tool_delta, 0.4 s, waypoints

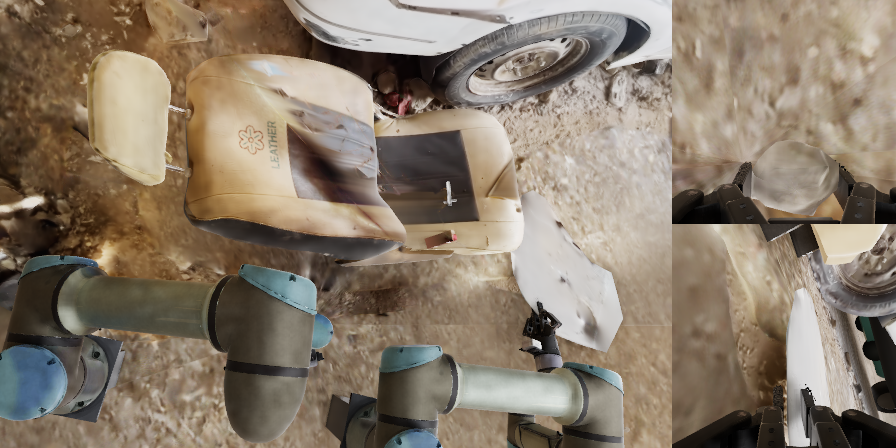R 972 1438 84, 14 36 92, 36 -89 29, 17. L 168 1376 5, -4 100 -1, -98 -4 -19, 67. Camera 1481, 20 95 22, 98 -20 0

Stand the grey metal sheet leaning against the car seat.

R507581483501500499483 L500500499500500500483
